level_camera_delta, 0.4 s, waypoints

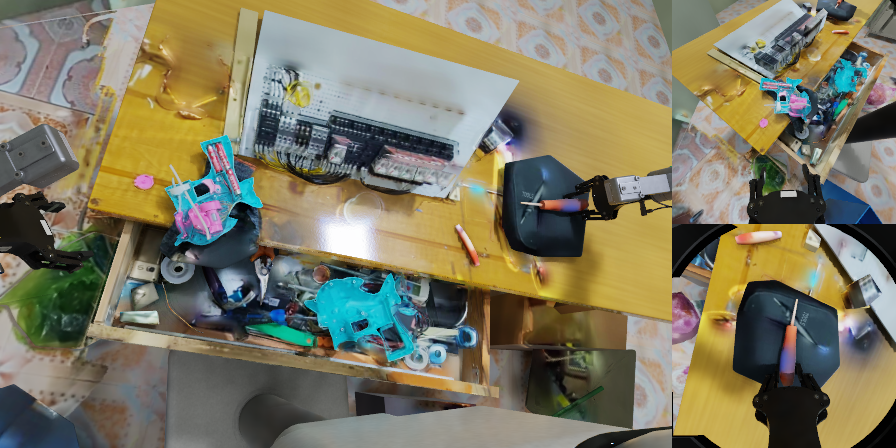R 720 641 311, -26 96 8, -18 -13 97, 31. L -175 610 162, 43 86 28, 54 1 -84, 68. Camera 811, 28 91 31, 95 -30 0

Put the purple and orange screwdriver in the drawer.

R500456502501500500469 L500500500500500500501
